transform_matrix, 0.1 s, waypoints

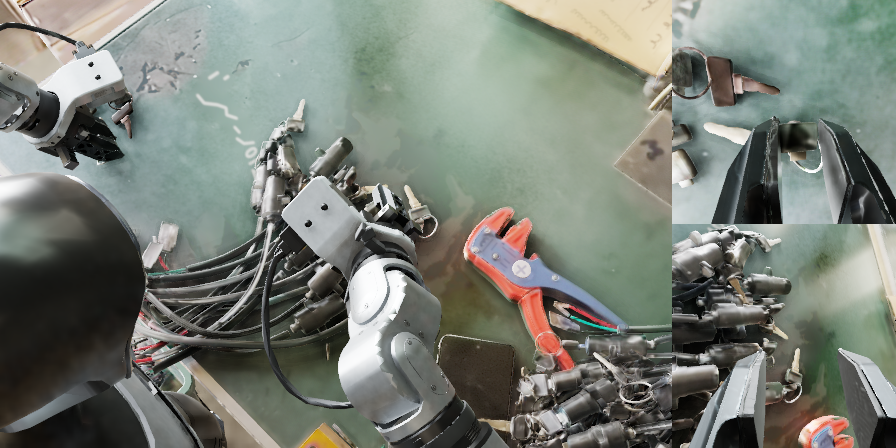R 309 14 118, 53 64 -56, 79 -15 59, 39. L 206 310 20, 45 -16 -88, -27 -96 4, 21. Camera 49 -199 758, 32 31 -90, 70 -72 0
right matrix: -0.294 0.795 0.531 0.309 0.757 -0.146 0.637 0.014 0.584 0.589 -0.558 0.118; gripper: 0.039
left matrix: 0.849 -0.272 0.454 0.206 -0.221 -0.961 -0.163 0.310 0.481 0.038 -0.876 0.020; gripper: 0.021

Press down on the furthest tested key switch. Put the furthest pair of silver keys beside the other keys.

right matrix: -0.294 0.794 0.532 0.309 0.758 -0.145 0.636 0.014 0.582 0.590 -0.559 0.118; gripper: 0.040
left matrix: 0.848 -0.265 0.459 0.205 -0.218 -0.964 -0.154 0.314 0.483 0.031 -0.875 0.021; gripper: 0.000
